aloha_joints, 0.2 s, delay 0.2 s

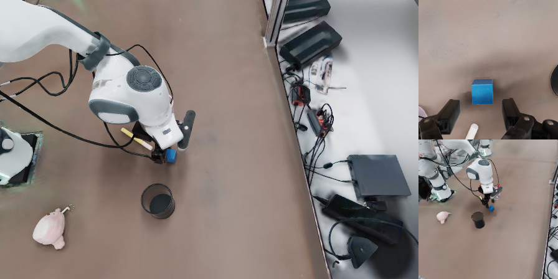R joints 4 18 -7 -130 4 147 10, 535 -26 62, -1 0 -100, -25 -97 0, 56. Camera 648 -402 863, 3 45 -89, 100 -7 0
[0.075, 0.314, -0.123, -2.266, 0.066, 2.567, 0.170, 0.87]

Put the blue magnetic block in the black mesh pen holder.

[0.070, 0.387, -0.117, -2.250, 0.075, 2.629, 0.163, 0.87]
